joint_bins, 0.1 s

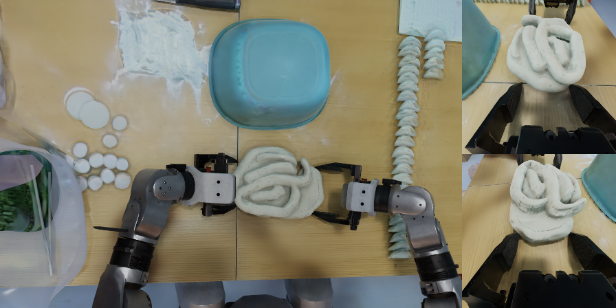R joints -13 -40 17 7 8 0 67, 219 -93 9, 9 81 -58, 99 -12 -1, 78. L joints -25 41 -26 14 -9 -2 -69, 232 66 10, -1 -82 -58, -100 1 1, 74. Camera 298 198 854, -1 -15 -99, 1 -99 15

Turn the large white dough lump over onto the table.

132 126 126 121 125 124 122 234 132 131 130 120 130 124 134 213
